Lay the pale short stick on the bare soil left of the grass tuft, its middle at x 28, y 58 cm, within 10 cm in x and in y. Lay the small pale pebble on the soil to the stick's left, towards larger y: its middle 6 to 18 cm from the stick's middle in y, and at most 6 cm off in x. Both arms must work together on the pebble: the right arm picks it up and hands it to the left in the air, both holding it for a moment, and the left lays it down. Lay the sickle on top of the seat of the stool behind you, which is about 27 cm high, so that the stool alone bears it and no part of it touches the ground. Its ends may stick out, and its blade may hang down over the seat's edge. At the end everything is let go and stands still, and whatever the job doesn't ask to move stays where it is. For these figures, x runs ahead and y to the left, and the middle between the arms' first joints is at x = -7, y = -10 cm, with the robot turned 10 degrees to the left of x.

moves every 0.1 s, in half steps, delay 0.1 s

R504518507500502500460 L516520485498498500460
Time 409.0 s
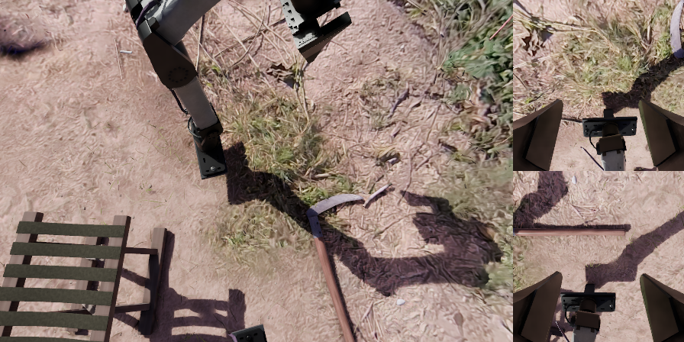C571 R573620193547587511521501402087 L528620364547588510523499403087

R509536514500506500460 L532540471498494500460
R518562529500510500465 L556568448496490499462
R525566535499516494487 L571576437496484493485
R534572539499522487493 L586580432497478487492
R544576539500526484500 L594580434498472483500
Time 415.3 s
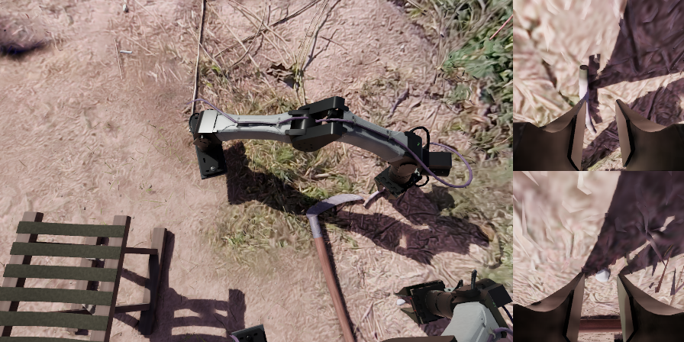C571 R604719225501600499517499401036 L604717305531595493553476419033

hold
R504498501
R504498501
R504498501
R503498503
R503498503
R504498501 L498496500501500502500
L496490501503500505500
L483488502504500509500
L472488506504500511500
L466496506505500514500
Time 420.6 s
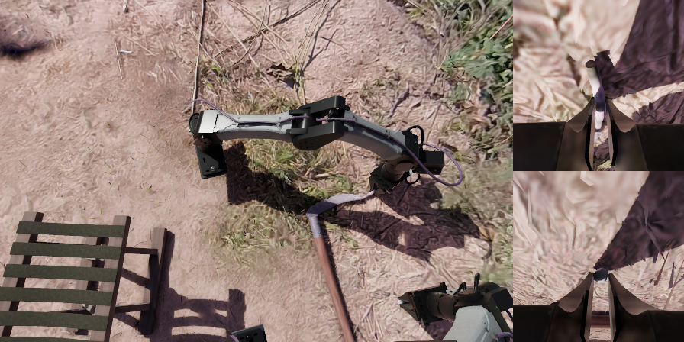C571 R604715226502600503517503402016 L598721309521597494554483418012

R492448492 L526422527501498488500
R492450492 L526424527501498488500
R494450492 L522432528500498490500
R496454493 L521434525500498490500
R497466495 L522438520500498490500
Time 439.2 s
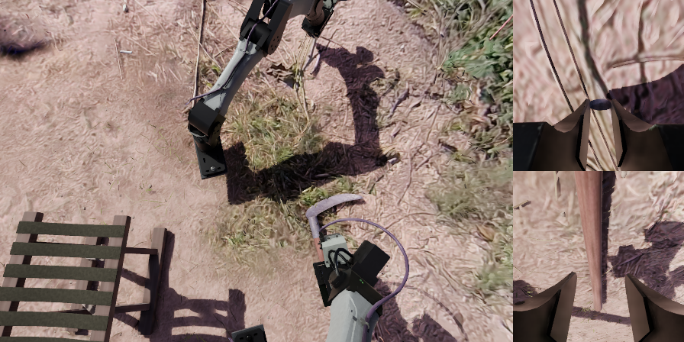C571 R555699234515599507597483520054 L559715465537581545578499437024

R500512490490496500500 L491546510499490504500
R500512490492496500500 L486544505497490505500
R500508492494498501500 L485540503497490505500
R499504496 L484536500497492505500
R499502498 L484530500497492505500
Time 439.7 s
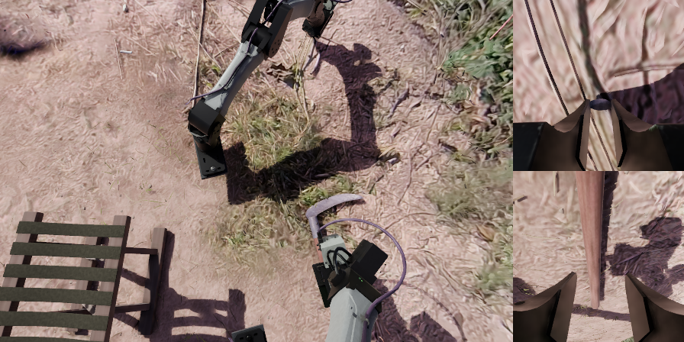C571 R555700233516599504596484523054 L560717466537581546578499438024

L485530501497492505500
L484532500497492505500
L486530499497492505500
L488522499497494503500
L490516500
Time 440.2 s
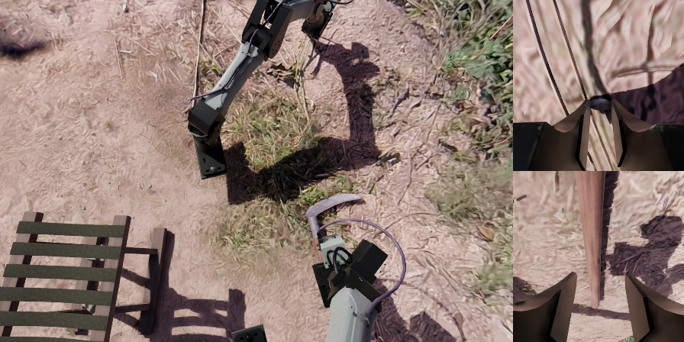C571 R555700233516599504596484523054 L559718466535581546580500440024

L490516498
L490516498
L491516496
L493516496
L492516498
L493516496
L493514496
L493514496
L493514496
L493514496
L493514496
L493514496
L493514496
R504530499 L493506496497500503515
R509560498 L493496496497500503515
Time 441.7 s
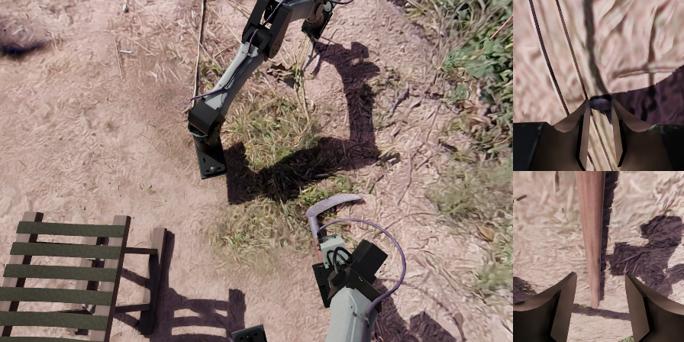C571 R555700233516599503596484523054 L559718466535581547580499440027

R507582496 L489472493497500503511
R507588496 L486446489
R511568505505500495500 L474402471
R516552510508502494500 L463358456
R516528510508502494500 L453322439
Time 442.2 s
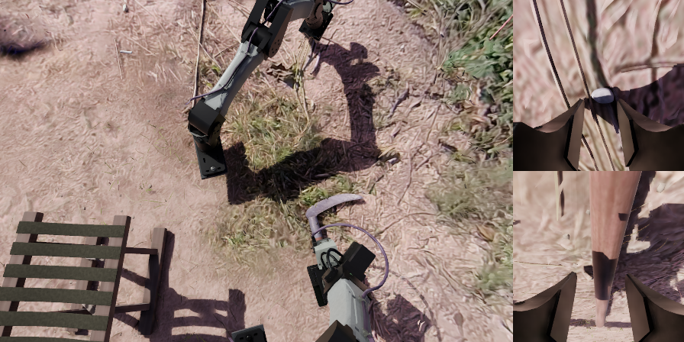C571 R555716232514599501596487524054 L554718461530586542581501441038

R513514507505502495500 L464286444511502490500
R506504499 L481282458516504483500
R503504497 L493300470519504482500
R501504494 L507350487516504483500
R500504492 L509400490511504488500
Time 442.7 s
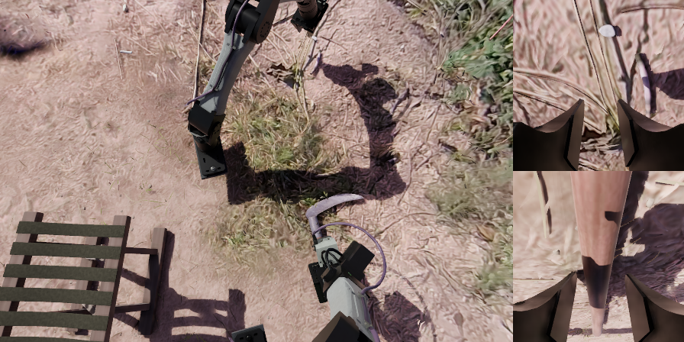C571 R556717234516599504596484523054 L546695452529585543582502442038

R500504492 L512426495509504490500
R500502492 L512430495509504490500
R501500496 L513426497509504488500
L515424499509504488500
L518422502511504488500
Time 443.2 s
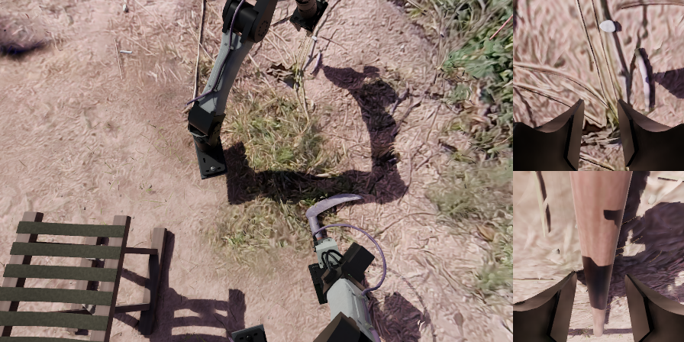C571 R556718233516599503596484522054 L545695451528586542582502442038

L518426504511504488500
L516442502509504490500
L513466499504504493500
L509492496
L505506497
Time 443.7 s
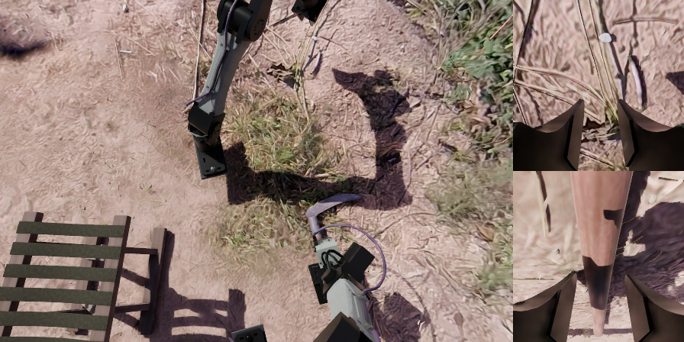C571 R556718233516599503596484522054 L546685452533582547581501442038

L504508499
L502508499
L502508500
L500508500
L500508502
L500508500
L500508500
L500506500
L500506502
L500506500
L500506500
L500506500
R500500500500500500460 L500506502
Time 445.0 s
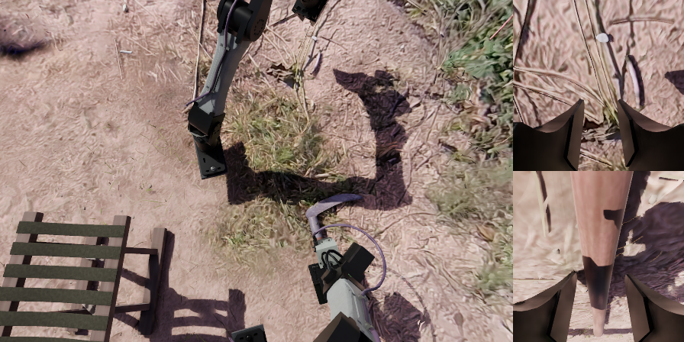C571 R556718233516599503596484522054 L547685451534582546581500441038

R500500500500500500460 L500506502
R500500500500500500463 L500506500
R502500500500498500476 L500506500
R502500500500500500476 L500506500
R502500500500500500476 L500504502
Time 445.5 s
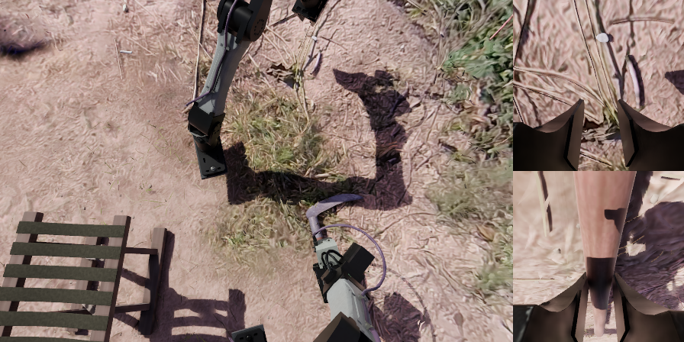C571 R556718232515599503596484522026 L546685451534582546581500441038

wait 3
L502496500
R501484502 L502496500
R502468500 L501496502
R503436503 L500496502
R501406502 L500496502
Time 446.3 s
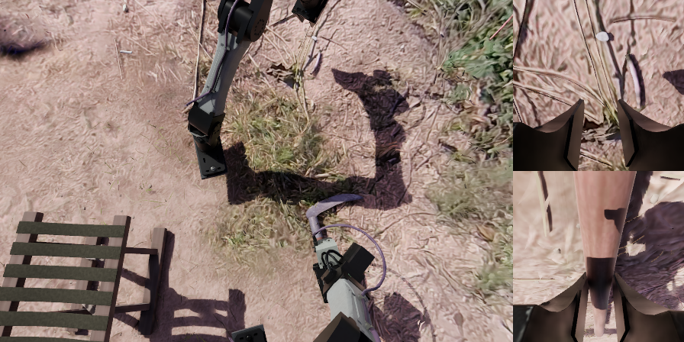C571 R555717232515599502596485522026 L546686451533583546581500441038

R504382507 L502496500
R509372513505498495490
R506388508
R500406500
R495436497
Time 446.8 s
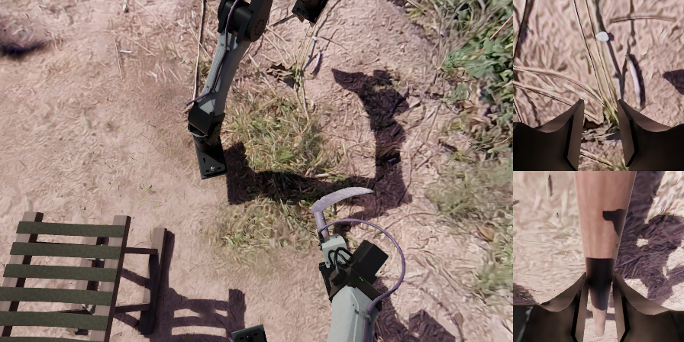C571 R557700233516599504596483522026 L546686451533583546581500441038

R497456497
R500464502
R506466508
R510466511505500495490
R509464513505500495490
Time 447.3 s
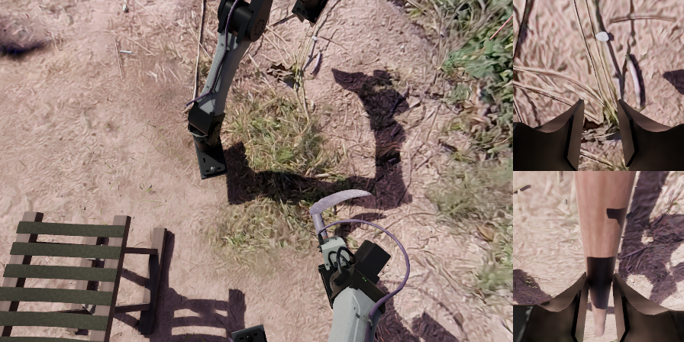C571 R555698231513599501596487523026 L546686451533583546581500441038

R509468513505500495490
R508478510505500495490
R501492502
R498500500
R498502500
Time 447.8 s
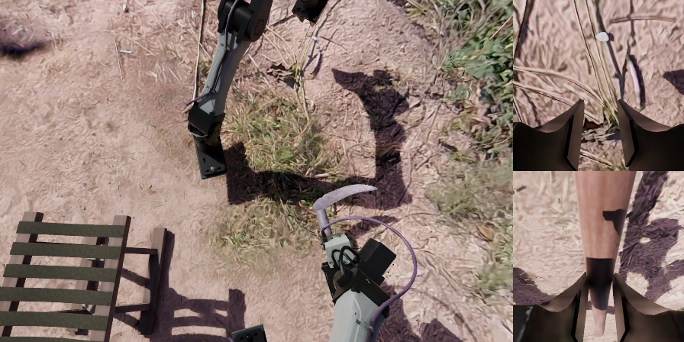C571 R557694233516599504596483522026 L546686451533582546581500441038

R498504500
hold
hold
R499476504500492500490
R498450508500486498490
R496402518501474496490
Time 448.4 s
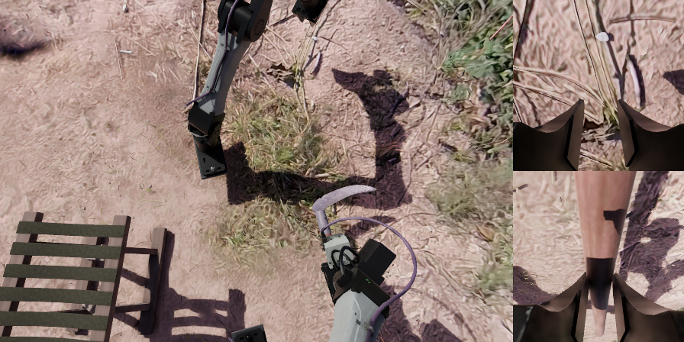C571 R556692232515599503596484524026 L546686451533582546581500441038

R494364525503464495490
R480344534503450495490
R462344532501442496490
R435358532496434501490
R420370534493430502490
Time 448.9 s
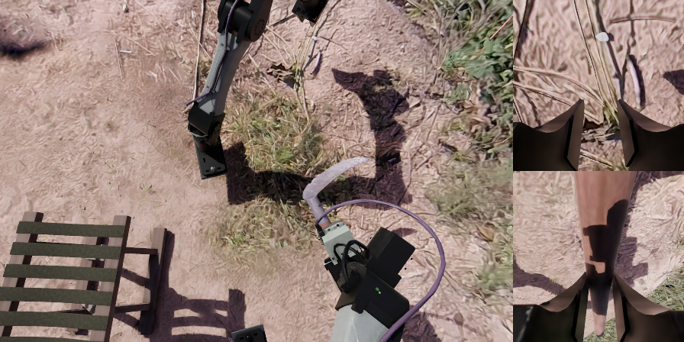C571 R555662241522597514584474548026 L546686451533582546581500441038

R400386540494424501490
R389398541496422499490
R371416539498420500490
R364430537500422500490
R353452531500424502490
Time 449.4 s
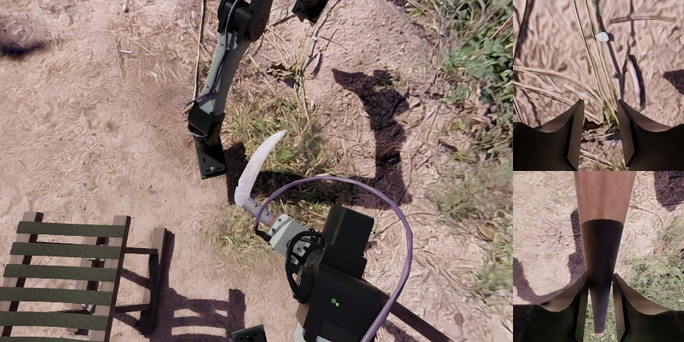C571 R533641251515596523548473583026 L546686451533582546581500441038

R347466529501426502490
R344480526503430503490
R344486526504432501490
R342488526506436501490
R340490524507438504490
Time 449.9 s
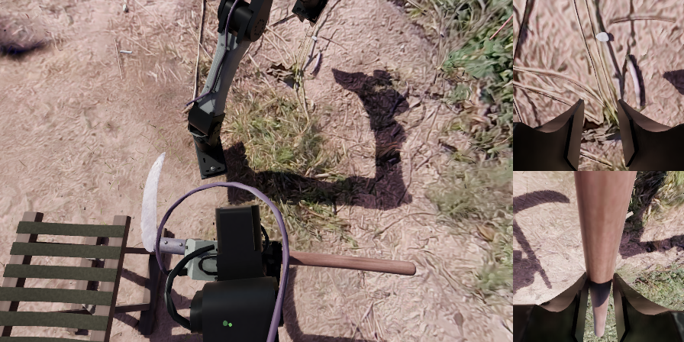C571 R500637255502597526501474597026 L546686451533582546581500441038

R339492519507442504490
R340500517503446503490
R335504512503450503490
R336508506503452503490
R334506497503456505490
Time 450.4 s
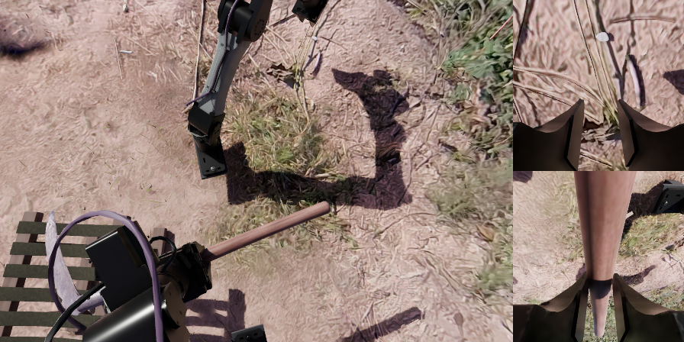C571 R468636253491597524459474588026 L546686451533582546581500441038

R333504495505460505490
R329504492507462506490
R328508488505462505490
R326508487504462507490
R326508487504460507490
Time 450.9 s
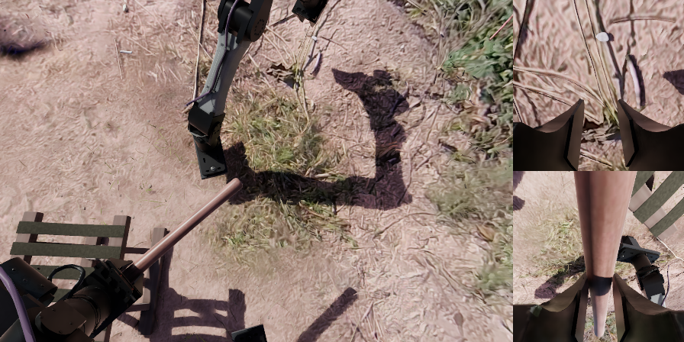C571 R436637247483597520433474570026 L546686451533582546581500441038

R327510483504458507490
R331512476503456505490
R361532479499462498490
R394550481494470492490
R439564489491482487490
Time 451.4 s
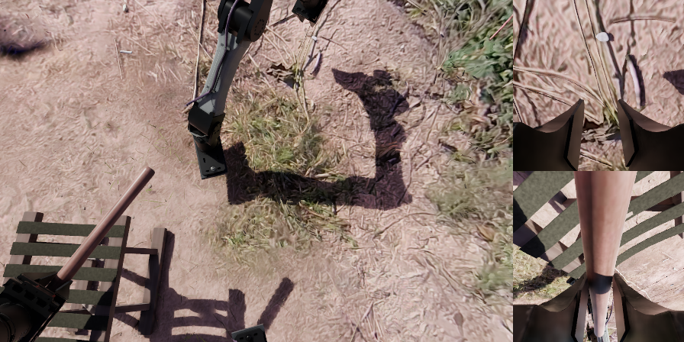C571 R406639243476596517419470550026 L546686451533582546581500441038

R466566494489490485490
R482554498490494489490
R484544500493496494490
R484538500495496497490
R482544500493496494490
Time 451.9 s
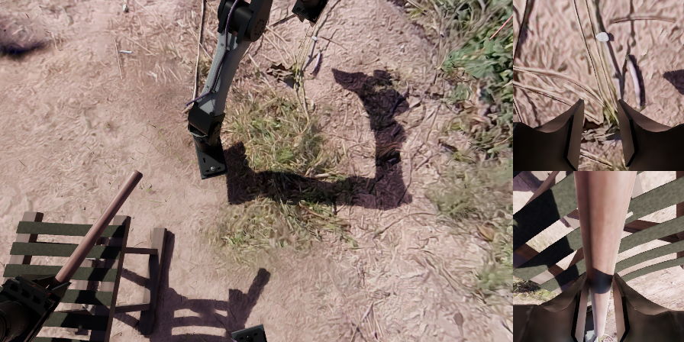C571 R404645242482598513415478549026 L546686451533582546581500441038

R482542500495496495490
R482542500495496495490
R484536500495498497490
R484534500495498497490
R484534500495498497490
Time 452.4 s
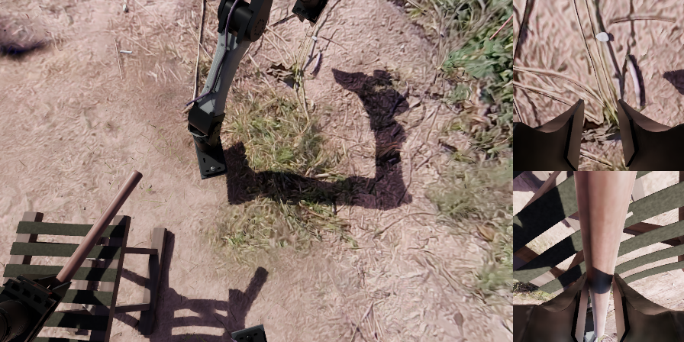C571 R404646242483598513415479549026 L546686451533582546581500441038

R484534500495498497490
R485528501
R487514501
R490504500
R491500502
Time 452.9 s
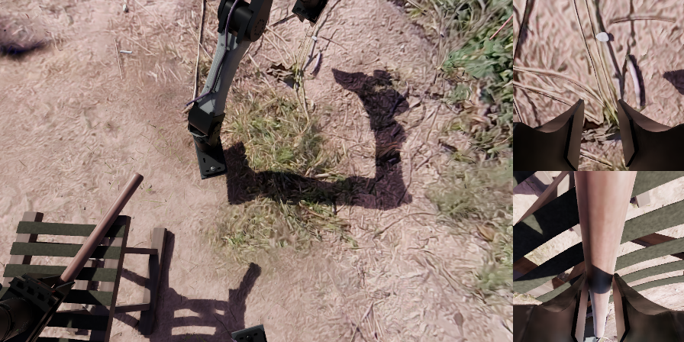C571 R403651242486599510414483549026 L546686451533582546581500441038

R491500502
R494500501
R496500499
hold
hold
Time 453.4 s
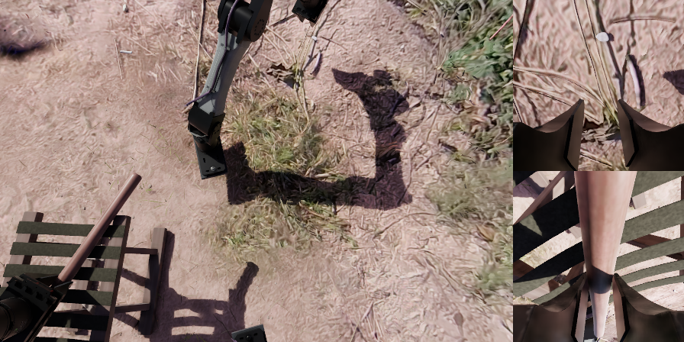C571 R402651242484598510414481548026 L546686451533582546581500441038

hold
R504494501500500500540
R504486501500500500540
R502486500500500500532
R505490497
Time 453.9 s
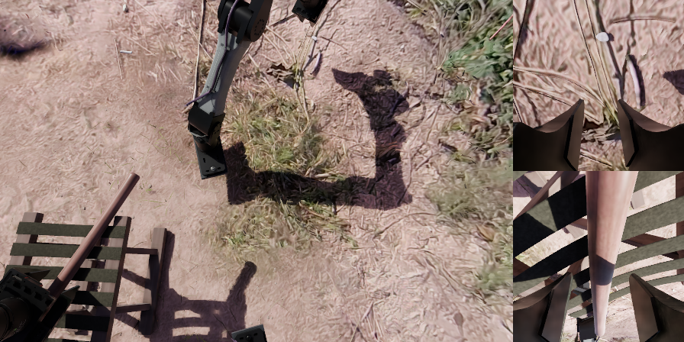C571 R401648243481598511415478548065 L546686451533582546581500441038

R509504496498500493500
R512512495498500491500
R514486495502500500500
R514464493506500510500
R524422495515502524500
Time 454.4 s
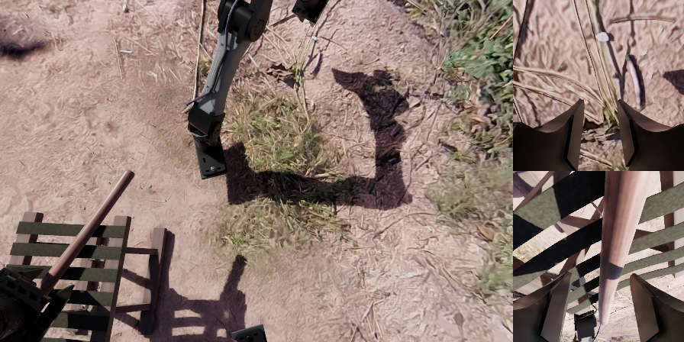C571 R400648243481597511415477548065 L546686451533582546581500441038

R532376497525504541500
R560356506528510546500
R585364516529516544500
R588404521523518532500
R579440529518520521500
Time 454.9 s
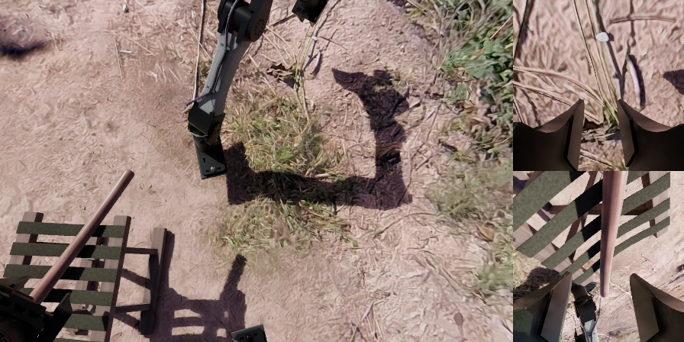C571 R412628241460589523424454546065 L546686451533582546581500441038

R545468527513516513500
R520484519511510507500
R509488513507508506500
R508486510507506506500
R510486511507506504500
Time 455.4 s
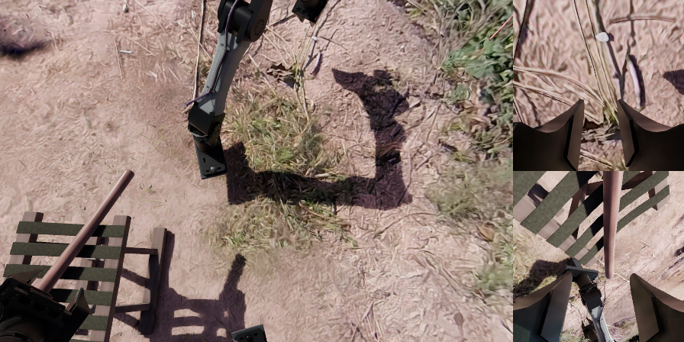C571 R417625243458587527428450548065 L546686451533582546581500441038

R510486509507506504500
R510486509505506503500
R509488506503506503500
R505492503
R504496501
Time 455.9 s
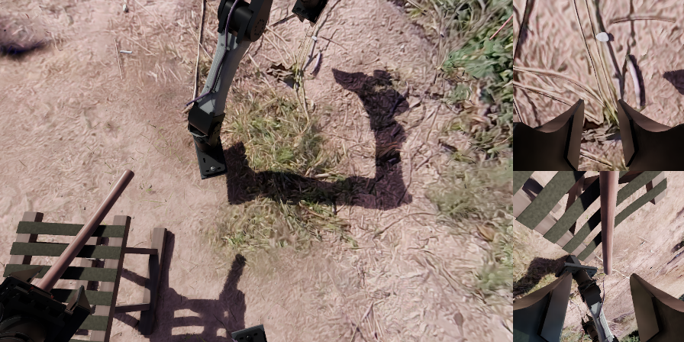C571 R418624244458585530429448548065 L546686451533582546581500441038

hold
hold
hold
hold
hold
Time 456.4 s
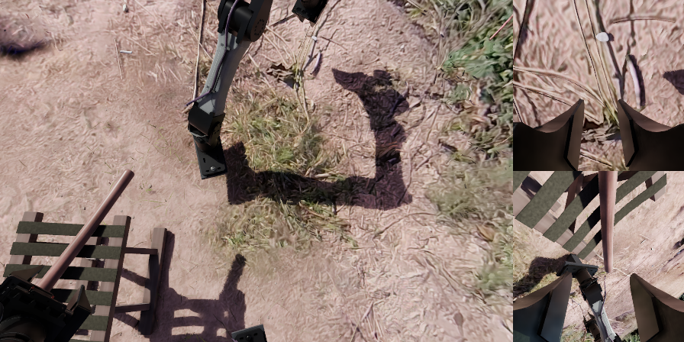C571 R418624244458585530430448549065 L546686451533582546581500441038

hold
hold
hold
hold
hold
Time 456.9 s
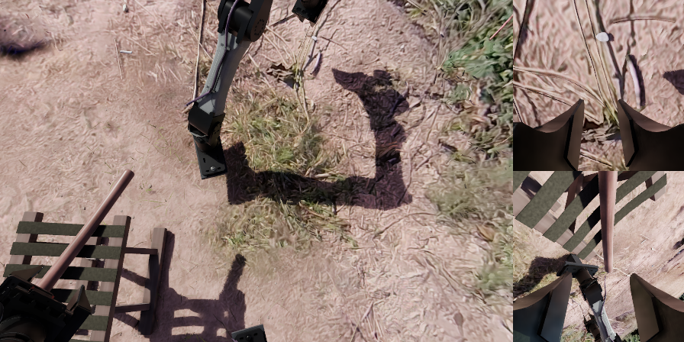C571 R418624244458585530430448549065 L546686451533582546581500441038

hold
hold
hold
hold
hold
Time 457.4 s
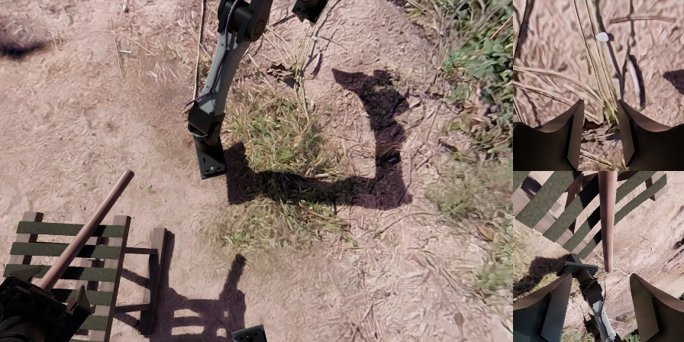C571 R418624244458585530430448549065 L546686451533582546581500441038

done
